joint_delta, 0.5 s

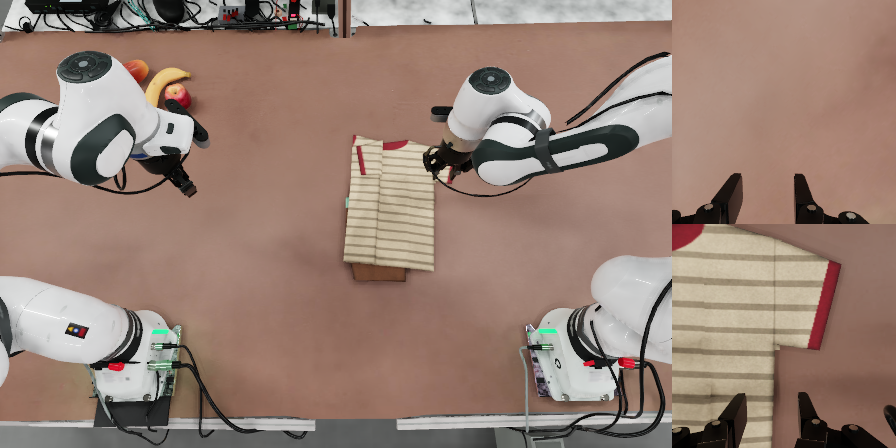R joints -39 22 72 -138 -32 141 60, 397 -242 101, 0 0 -100, -2 -100 0, 41. L joints -17 -39 -13 -156 -9 117 25, 295 361 259, 0 0 -100, -73 -68 0, 39. Camera -94 19 1036, 36 2 -93, 0 -100 -2

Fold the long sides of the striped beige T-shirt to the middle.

R635541354514439546562499 L500500500500500500500501
